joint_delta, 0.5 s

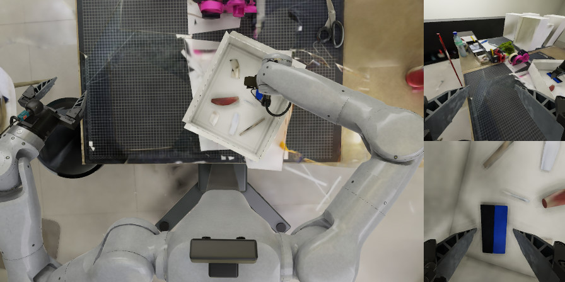R joints -1 -54 -30 -93 -16 -22 56, 389 -136 20, 0 0 -100, 11 99 0, 66. L joints 151 -35 -160 -120 -57 41 -37, 359 390 283, 76 -33 -56, -40 -92 0, 83. Camera 287 4 1049, -8 3 -100, 0 -100 -3

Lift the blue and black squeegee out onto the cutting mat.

R492496497507494501494501
